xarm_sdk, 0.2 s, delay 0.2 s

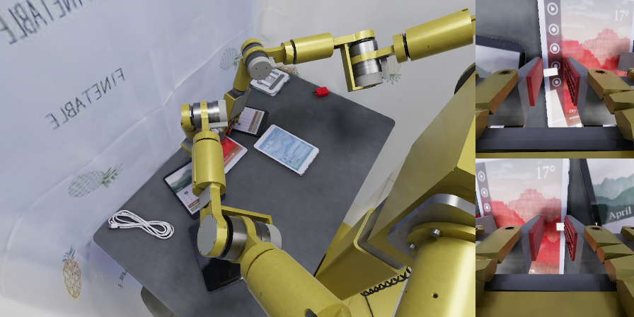R 610 -64 26, 15 24 -96, -4 -97 -25, 24. L 615 50 22, 19 -26 -95, -10 -96 24, 25. Camera 187 444 876, 32 -44 -84, -82 -58 0
right.set_servo_cartesian([610.4, -63.6, 25.6, -165.3, -7.9, -4.6])
right.set_gripper_position(245)
left.set_servo_cartesian([614.6, 49.8, 21.9, 165.6, -11.9, -3.1])
left.set_gripper_position(254)

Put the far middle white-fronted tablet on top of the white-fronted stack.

right.set_servo_cartesian([609.1, -60.6, 38.2, -164.5, -7.7, -4.7])
right.set_gripper_position(248)
left.set_servo_cartesian([612.7, 46.2, 35.6, 164.9, -11.8, -2.9])
left.set_gripper_position(246)
